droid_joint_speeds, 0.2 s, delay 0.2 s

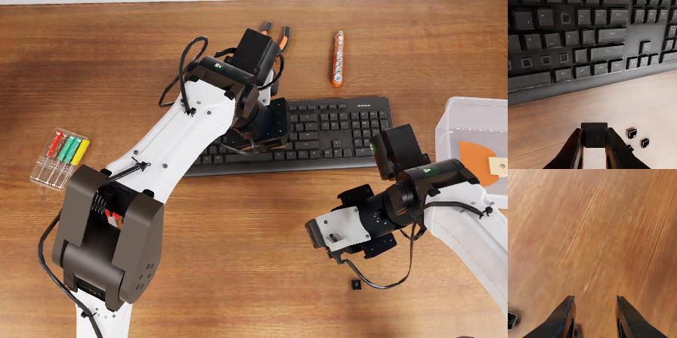R joints 14 84 49 -51 -32 -99, 218 -102 98, -6 53 -84, 92 36 16, 27. L joints -29 119 99 -54 21 -32, 379 -24 110, 3 -43 -90, 1 -90 43, 15. Camera 27 35 897, 36 -2 -93, -3 -100 1

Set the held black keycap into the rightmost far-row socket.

[0.21, 0.00, -0.09, 0.08, 0.65, -0.02, 0.72, -0.15, 1.11, 1.88, -1.08, -0.59, -0.08, 0.87]
